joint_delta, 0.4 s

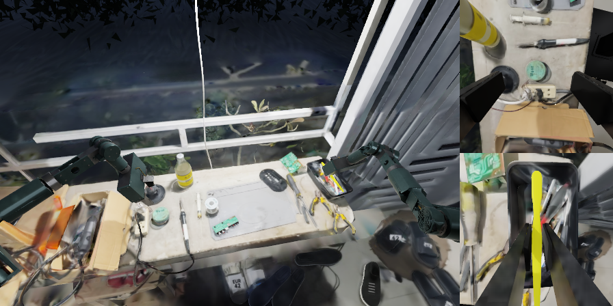R joints -46 75 97 -27 19 54 -40, 761 -468 102, 37 8 -93, 29 -96 4, 12. L joints -121 -67 135 -86 -46 82 39, 588 307 187, 6 -25 -97, -98 -22 0, 80. Torso joints 123. Base. Camera 107 1 889, 71 0 -71, 0 -100 0

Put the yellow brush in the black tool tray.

R508505525524495495484494 L500500500500500500500499 B500500500
